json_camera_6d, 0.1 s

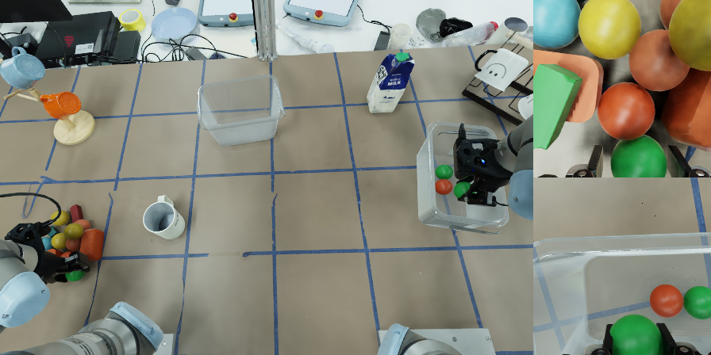R 477 31 704, 6 41 91, 20 -90 39, 40. L -507 254 768, 6 41 91, 90 -41 13, 58. Camera 795, -5 -41 -91
{"right": {"position": [0.477, 0.031, 0.704], "rotation": [-0.979, -0.155, 0.133, 0.196, -0.900, 0.390], "gripper": 0.040}, "left": {"position": [-0.507, 0.254, 0.768], "rotation": [-0.429, -0.811, 0.397, 0.901, -0.413, 0.131], "gripper": 0.058}}

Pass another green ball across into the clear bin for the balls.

{"right": {"position": [0.477, 0.031, 0.704], "rotation": [-0.979, -0.156, 0.133, 0.196, -0.900, 0.390], "gripper": 0.071}, "left": {"position": [-0.507, 0.253, 0.768], "rotation": [-0.428, -0.812, 0.397, 0.902, -0.412, 0.129], "gripper": 0.018}}
